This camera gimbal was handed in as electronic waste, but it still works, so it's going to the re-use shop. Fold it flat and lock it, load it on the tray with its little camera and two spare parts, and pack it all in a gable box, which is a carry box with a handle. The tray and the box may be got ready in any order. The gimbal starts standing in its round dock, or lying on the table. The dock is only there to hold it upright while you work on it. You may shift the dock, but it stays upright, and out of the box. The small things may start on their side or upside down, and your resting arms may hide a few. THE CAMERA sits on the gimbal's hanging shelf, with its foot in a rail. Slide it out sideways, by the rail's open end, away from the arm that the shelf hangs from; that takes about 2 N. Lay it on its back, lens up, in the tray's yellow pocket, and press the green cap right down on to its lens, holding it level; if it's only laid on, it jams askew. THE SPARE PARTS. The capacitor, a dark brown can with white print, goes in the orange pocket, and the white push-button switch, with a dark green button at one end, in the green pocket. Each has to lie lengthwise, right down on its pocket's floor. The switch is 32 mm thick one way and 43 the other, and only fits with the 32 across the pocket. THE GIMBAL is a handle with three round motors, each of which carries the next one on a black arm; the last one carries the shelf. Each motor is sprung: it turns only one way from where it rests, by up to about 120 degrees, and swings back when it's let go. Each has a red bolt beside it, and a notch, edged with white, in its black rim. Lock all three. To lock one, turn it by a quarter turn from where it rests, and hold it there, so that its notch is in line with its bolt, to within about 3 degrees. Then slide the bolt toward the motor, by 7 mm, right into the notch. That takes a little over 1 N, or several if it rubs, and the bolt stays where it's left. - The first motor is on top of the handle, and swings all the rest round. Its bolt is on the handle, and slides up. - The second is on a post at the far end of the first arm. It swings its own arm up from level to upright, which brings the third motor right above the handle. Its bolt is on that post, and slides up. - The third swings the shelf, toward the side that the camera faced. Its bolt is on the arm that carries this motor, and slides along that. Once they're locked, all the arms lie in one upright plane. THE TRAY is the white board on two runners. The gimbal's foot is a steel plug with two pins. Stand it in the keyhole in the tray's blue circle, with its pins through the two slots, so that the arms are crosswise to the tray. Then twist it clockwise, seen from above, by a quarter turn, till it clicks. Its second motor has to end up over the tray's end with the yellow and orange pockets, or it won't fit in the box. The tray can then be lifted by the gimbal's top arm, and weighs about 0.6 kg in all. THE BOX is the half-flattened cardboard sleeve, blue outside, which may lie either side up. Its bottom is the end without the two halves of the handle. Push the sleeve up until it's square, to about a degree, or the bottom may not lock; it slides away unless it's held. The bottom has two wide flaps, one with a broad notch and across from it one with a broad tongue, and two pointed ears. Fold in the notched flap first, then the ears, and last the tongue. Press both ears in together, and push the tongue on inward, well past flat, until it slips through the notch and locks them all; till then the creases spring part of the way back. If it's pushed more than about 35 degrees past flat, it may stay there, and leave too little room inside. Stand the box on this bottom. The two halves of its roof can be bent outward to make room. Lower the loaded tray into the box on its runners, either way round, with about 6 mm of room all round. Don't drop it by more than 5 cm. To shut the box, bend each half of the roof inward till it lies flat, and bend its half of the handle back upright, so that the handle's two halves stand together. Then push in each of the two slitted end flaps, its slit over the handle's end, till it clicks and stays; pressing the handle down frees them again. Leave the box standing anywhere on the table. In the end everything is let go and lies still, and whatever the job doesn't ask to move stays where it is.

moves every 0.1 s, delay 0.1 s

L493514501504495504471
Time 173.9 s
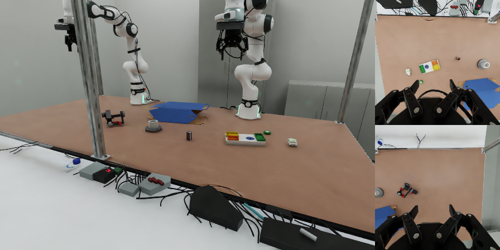C519 R306504644492600500411492545089e368457746 L557513531502600501407501536089e610458636

L487527503508489508471
L486527502508489508472
L483534501509487510487
L479536501510485512500
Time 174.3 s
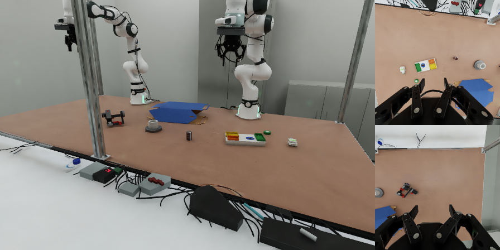C519 R306504644492600500411492545089e368457746 L555520532497600507405495529060e609458634

L482528502508487510500
L482530502509485510500
L480532503510483511500
L482525503508485509500
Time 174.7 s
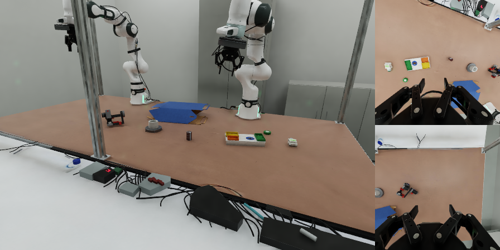C519 R306504644492600500411492545089e368457746 L550530533486598516403483516060e609460631

L482530502509484508500
L480533503511482508500
L482525502509485507500
L481530502510484507500
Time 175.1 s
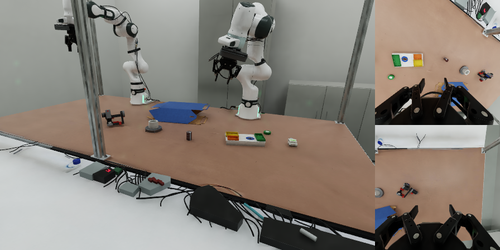C519 R306504644492600500411492545089e368457746 L545539534476594522403475499060e609461628

L479532502511482508500
L482525501509484506500
L482529502510483506500
L480532502511481505500
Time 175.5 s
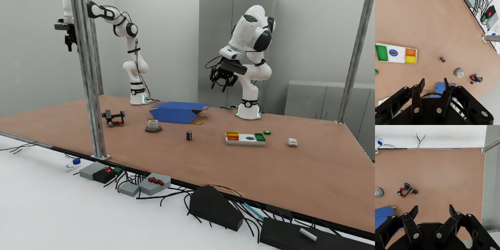C519 R306504644492600500411492545089e368457746 L540549534467590527406470483060e609462624

L483525501509484505500
L482529502510483504500
L480532501511481504500
L483525501509484503500
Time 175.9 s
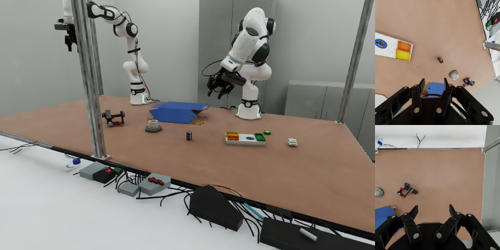C519 R306504644492600500411492545089e368457746 L536558535459586530411470465060e608464621

L481529501511483503500
L479532502512481503500
L481525501510484502500
L479529502510483502500
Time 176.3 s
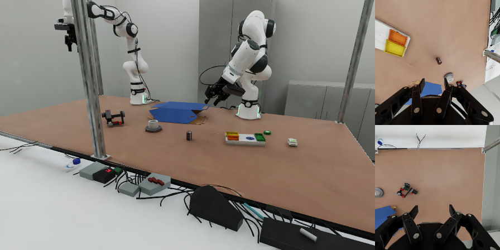C519 R306504644492600500411492545089e368457746 L532568536452581532419472448060e607467617

L476532502511481502500
L479525502509484501500
L478530503510483500500
L476532502512482499500
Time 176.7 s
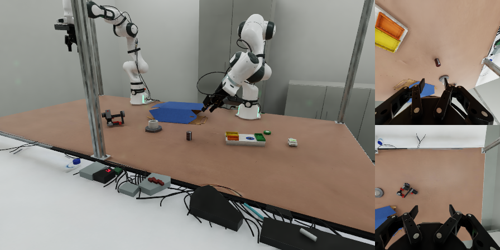C519 R306504644492600500411492545089e368457746 L527578536446577533428478434060e606470613

L479525501510484500500
L478530502511483499500
L477533502512481499500
L480526501509484499500
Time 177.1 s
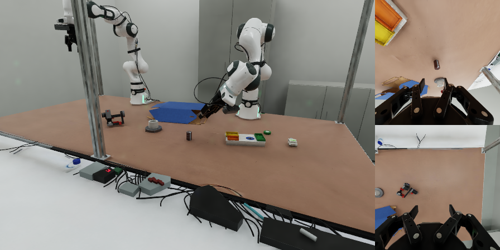C519 R306504644492600500411492545089e368457746 L523586537442575532438485423060e604473609

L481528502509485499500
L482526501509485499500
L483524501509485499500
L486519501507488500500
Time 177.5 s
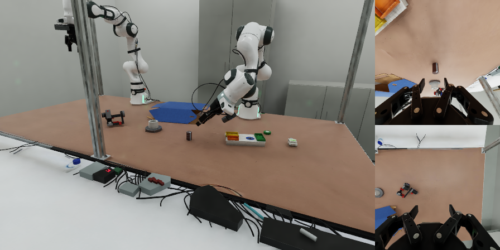C519 R306504644492600500411492545089e368457746 L518596538438572531451495413060e602477605

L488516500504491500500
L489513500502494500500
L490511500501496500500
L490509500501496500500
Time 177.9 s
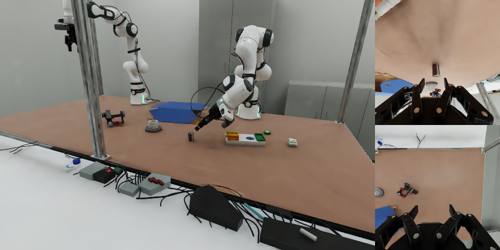C519 R306504644492600500411492545089e368457746 L517602538436571530457499410060e600479602

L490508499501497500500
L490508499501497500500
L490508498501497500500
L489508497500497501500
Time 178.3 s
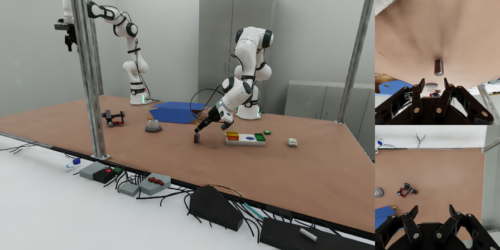C519 R306504644492600500411492545089e368457746 L516605539436571530457500410060e600481601

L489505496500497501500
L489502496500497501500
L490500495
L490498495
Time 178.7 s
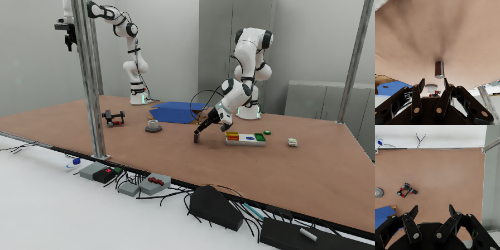C519 R306504644492600500411492545089e368457746 L516607539436571530458501409060e599482601

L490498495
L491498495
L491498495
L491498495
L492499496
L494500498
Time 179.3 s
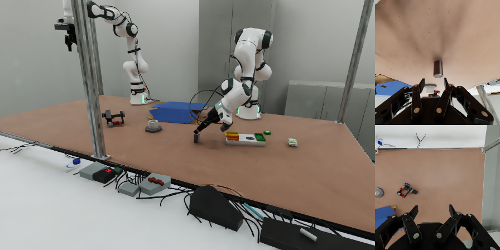C519 R306504644492600500411492545089e368457746 L515606538436571529459500409060e599482601

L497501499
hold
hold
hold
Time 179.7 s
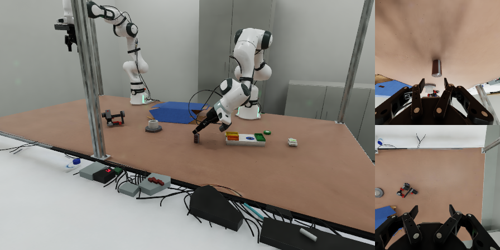C519 R306504644492600500411492545089e368457746 L513606538435571528460500408060e599482600

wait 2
L505503495500507500500
L509506491500514500500
L513510488500521500500
L518514485500526500500
L517517486500526500500
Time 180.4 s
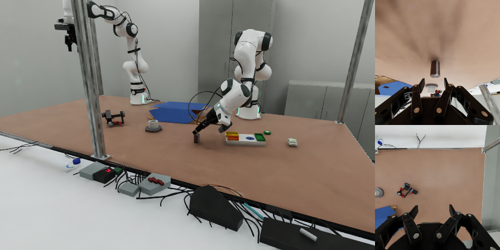C519 R306504644492600500411492545089e368457746 L514607536438571535451500413060e598486598

L515519488500526500500
L510520495500519500500
L506518499500513500500
L505515503499509500500
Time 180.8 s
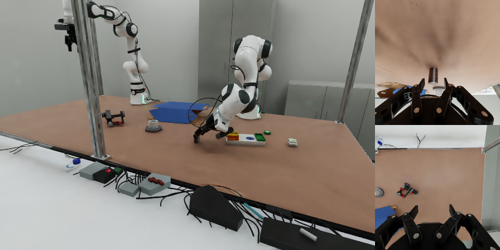C519 R306504644492600500411492545089e368457746 L516611532445570545436500423060e597495591

L505511507499507499500
L504507509499507499500
L504506508499506499500
L503507508499506499500
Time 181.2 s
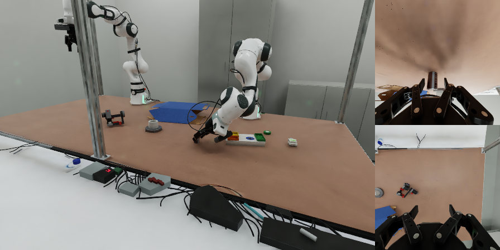C519 R306504644492600500411492545089e368457746 L515615533446569547435500424060e596499590

L504508507499506499500
L505507506498506499500
L506505504498505499500
L507504502498505499500
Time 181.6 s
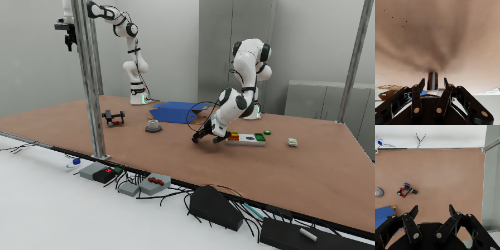C519 R306504644492600500411492545089e368457746 L515616535446569548434501425060e595499590

L507503501498505499500
L507503501498505499500
L507503501498505499500
L507503502498505499500
L507503502498505499500
L506502502498504499500
L505502501498504499500
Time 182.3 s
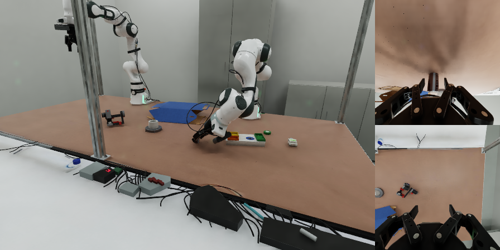C519 R306504644492600500411492545089e368457746 L515616535447570548433501425060e595499590

L505502501499503499500
L505502501499503499500
L505502502499503499500
L505502502499503499500
L505502502499503499500
L505502502499503499500
L505502502499503499500
L504501501499503500500
L503500501
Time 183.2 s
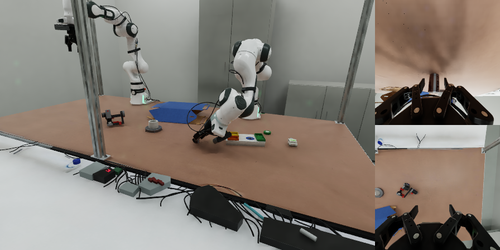C519 R306504644492600500411492545089e368457746 L516617535448570548432501426060e595499590

hold
hold
hold
hold
L501499501500500500460
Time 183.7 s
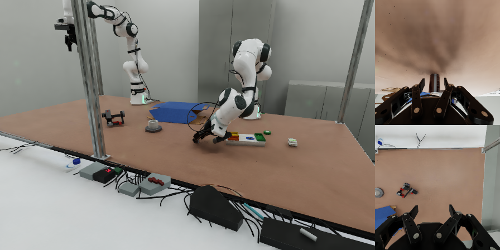C519 R306504644492600500411492545089e368457746 L516617535449571549431500427060e595499590

L501499501500500500460
L501499501501500500460
L501499500501500500460
L501499500501500500469
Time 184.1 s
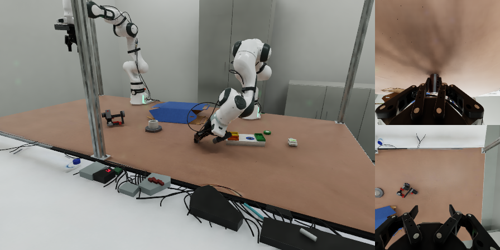C519 R306504644492600500411492545089e368457746 L516617535449571549431500428031e595499590

L501499500501500500469
L501499500501500500469
hold
hold
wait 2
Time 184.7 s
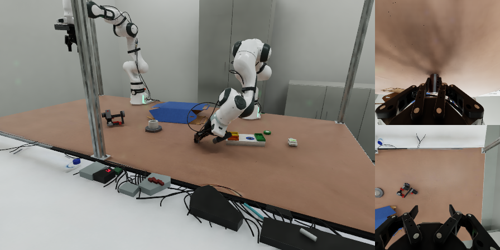C519 R306504644492600500411492545089e368457746 L516617535449571549431500428031e595499589

hold
hold
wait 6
L500482500498498497490
L500466500497497493490
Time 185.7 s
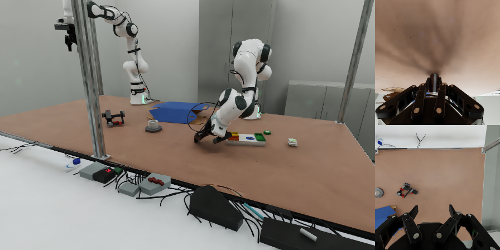C519 R306504644492600500411492545089e368457746 L516617535449570549431500428031e595499590

L502457500493495487490
L504452502490494481490
L511456505488493478490
L517462507486492476490
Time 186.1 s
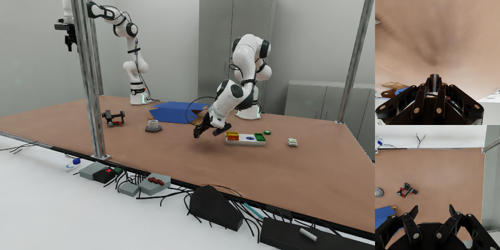C519 R306504644492600500411492545089e368457746 L515607533455577545434506425031e594493594

L527471507486491476490
L534478506486491476490
L539485505486491477490
L541489504486491477490
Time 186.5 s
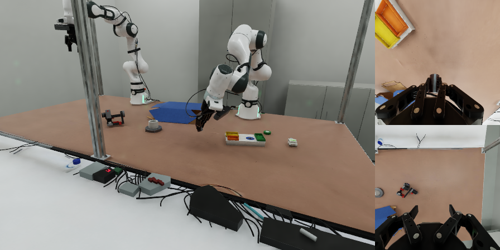C519 R306504644492600500411492545089e368457746 L521599533474591533442513419031e591482604

L542492503486491478490
L541493504486491478490
L540493504486491479490
L539492504486491479490
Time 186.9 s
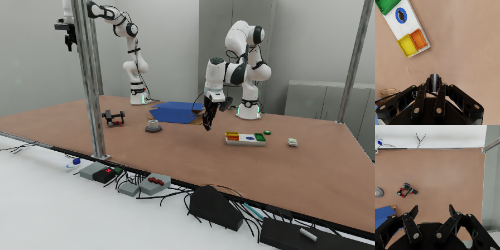C519 R306504644492600500411492545089e368457746 L532597532496598520453516413031e589477611

L538491504487492479490
L538491504487492480490
L538490505487492480490
L539490507488492479490
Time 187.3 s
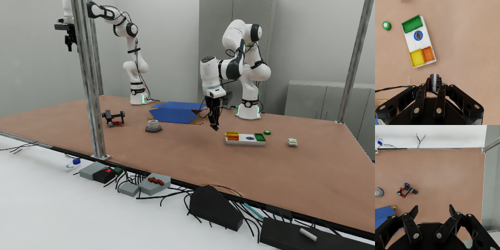C519 R306504644492600500411492545089e368457746 L543597530519598508465514408031e587475615

L540489509489492479490
L539489509489492479490
L539489508489493479490
L539491507489493479490
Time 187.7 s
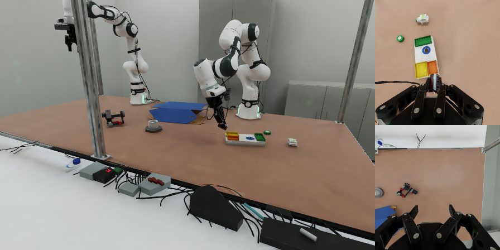C519 R306504644492600500411492545089e368457746 L554595530541591499476510404031e584474618

L537497506490493478490
L535504505490492478490
L526514504491494481490
L517520502493495485490
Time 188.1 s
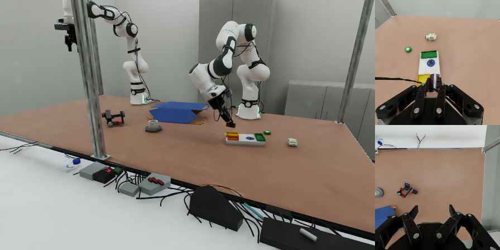C519 R306504644492600500411492545089e368457746 L565594531560579495486504401031e580476620

L510521501495497489490
L506513499497498492490
L503508498498500495490
L502505498
